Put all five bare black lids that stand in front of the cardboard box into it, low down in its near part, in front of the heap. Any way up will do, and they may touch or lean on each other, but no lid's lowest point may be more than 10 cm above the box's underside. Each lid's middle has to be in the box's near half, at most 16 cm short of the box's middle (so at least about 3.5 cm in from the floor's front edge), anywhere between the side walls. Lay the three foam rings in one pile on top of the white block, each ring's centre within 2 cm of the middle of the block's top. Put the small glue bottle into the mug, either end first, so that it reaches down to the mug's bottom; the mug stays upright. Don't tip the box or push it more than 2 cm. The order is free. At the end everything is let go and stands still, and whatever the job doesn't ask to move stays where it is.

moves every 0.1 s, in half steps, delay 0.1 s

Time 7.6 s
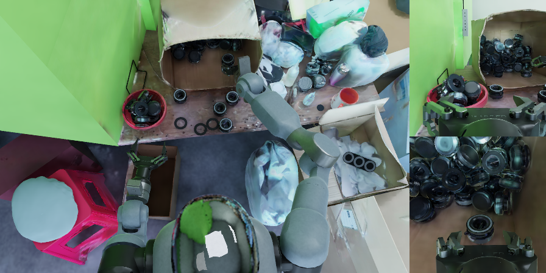C571 R531800445484564575598501520073e591736312 L452778347511524596599500489104e443759183

R498500498
hold
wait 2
R498502494e502502498
R495504478e513506489
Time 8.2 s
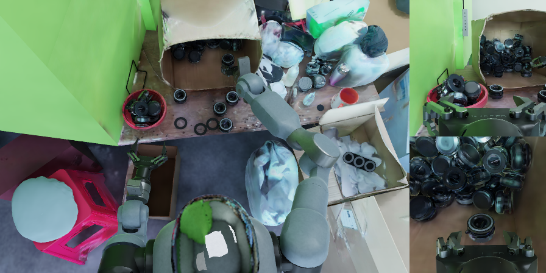C571 R530800444484564575598501520073e592737311 L452778347511524596599500489104e443759183

R489508453502496498500e528512476
R481512427502494498500e542518463
R473514402502492498500e549520455
R466510380502492498500e556518446
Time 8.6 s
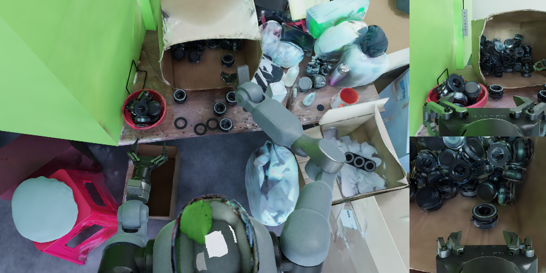C571 R529802434484563576598500521073e597739307 L452778347511524596599500489104e443759183

R463506366502490500500e558514442
R460502356500490502500e558510440
R466498354498490502500e554504442
R466490360498490504500e548500447
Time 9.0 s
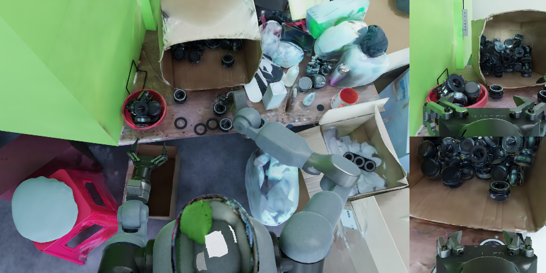C571 R524803408481563575597499526073e609742296 L452778347511524596599500489104e443759183

R474488379496492504500e539498453
R480490405496494502500e528498466
R486492441e517498481
R492496474e507498491
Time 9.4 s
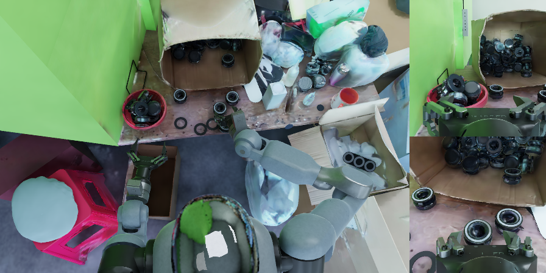C571 R520801386477564573595501530073e616741287 L452778347511524596599500489104e443759183

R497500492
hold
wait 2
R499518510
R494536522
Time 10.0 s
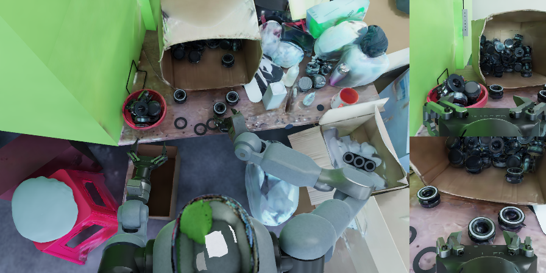C571 R520801385476564573595501530073e616742287 L452778347511524596599500489104e443759183

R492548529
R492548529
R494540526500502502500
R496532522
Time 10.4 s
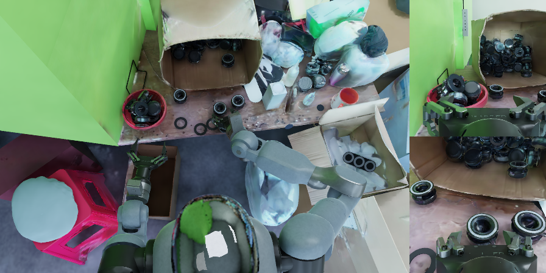C571 R518810390476564573595502530073e613744289 L452778347511524596599500489104e443759183

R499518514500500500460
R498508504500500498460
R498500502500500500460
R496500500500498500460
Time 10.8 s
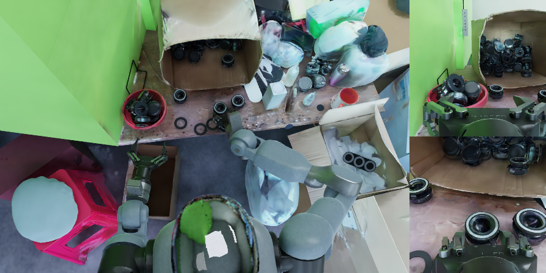C571 R518813392476564573596502529060e611745290 L452778347511524596599500489104e443759183

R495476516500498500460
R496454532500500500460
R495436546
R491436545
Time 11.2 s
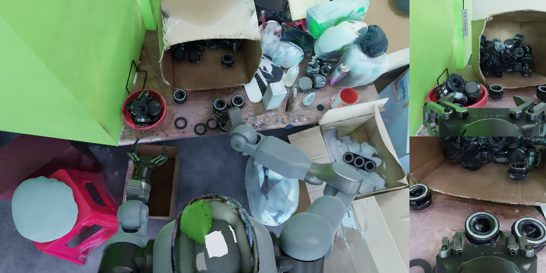C571 R517807397476565572595502530060e610744292 L452778347511524596599500489104e443759183

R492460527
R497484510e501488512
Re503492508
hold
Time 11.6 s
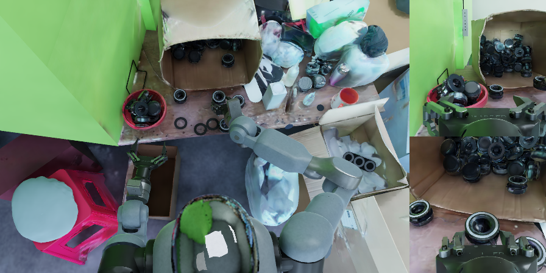C571 R516802400476564572595502530060e609742295 L452778347511524596599500489104e443759183

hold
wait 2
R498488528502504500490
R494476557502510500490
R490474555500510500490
